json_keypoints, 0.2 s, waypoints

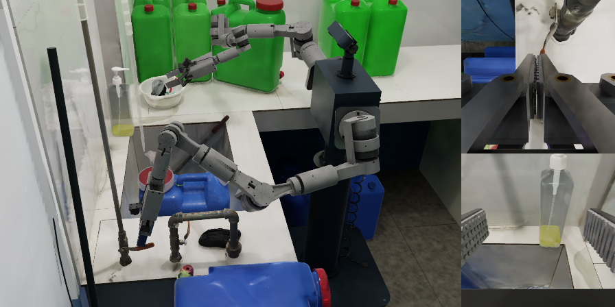R 593 -193 248, 93 0 -37, 0 -100 0, 78. L 675 526 107, 29 11 -95, 1 -99 -11, 1. Camera 533 1560 1096, -9 -82 -56, -99 11 0
{"right": {"points": [482.0, -193.6, 292.8, 593.1, -144.0, 248.0, 593.6, -242.2, 248.2]}, "left": {"points": [640.0, 513.6, 221.2, 674.8, 516.3, 106.0, 674.6, 536.7, 108.2]}}

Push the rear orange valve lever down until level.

{"right": {"points": [482.4, -191.3, 292.8, 594.2, -141.2, 249.1, 594.2, -241.8, 249.5]}, "left": {"points": [638.7, 514.6, 201.0, 674.8, 515.8, 86.0, 674.6, 537.1, 88.2]}}
